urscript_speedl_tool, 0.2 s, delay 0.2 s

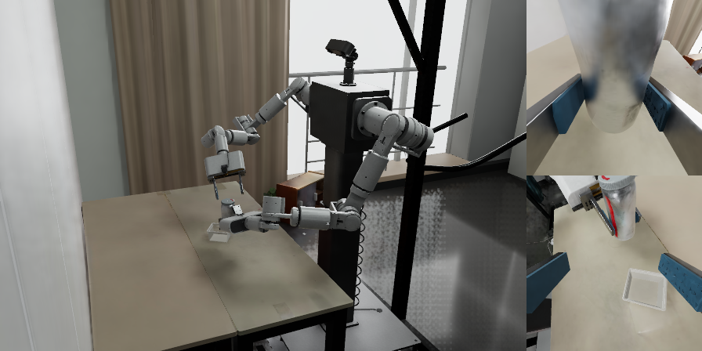R -136 713 1741, 18 62 -77, -98 20 -7, 94. L -135 769 1615, -50 31 81, 85 0 53, 50. Camera 908, 0 34 94, 100 0 0

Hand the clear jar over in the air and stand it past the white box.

speedl(in_tool([0.089, 0.024, 0.079, -0.10, 0.36, -0.33]), a=5) # right
rq_move(0) # right
speedl(in_tool([0.000, 0.000, 0.000, 0.00, 0.00, 0.00]), a=5) # left
rq_move(233) # left
